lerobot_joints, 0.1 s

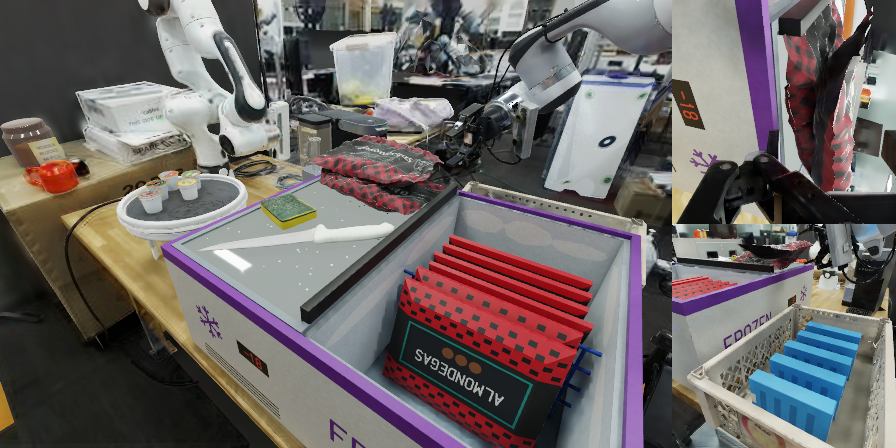R joints -18 43 -11 -78 70 81 -43, 682 -52 314, 11 94 -33, -3 34 94, 75. Camera 258 629 553, 68 -53 -50, -62 -78 -1
{"j1.pos": -18.1, "j2.pos": 43.3, "j3.pos": -10.8, "j4.pos": -78.2, "j5.pos": 69.9, "j6.pos": 81.1, "j7.pos": -42.9, "grip.pos": 86}

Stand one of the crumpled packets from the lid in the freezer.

{"j1.pos": -19.2, "j2.pos": 52.5, "j3.pos": -7.4, "j4.pos": -66.1, "j5.pos": 73.9, "j6.pos": 78.2, "j7.pos": -34.6, "grip.pos": 85}
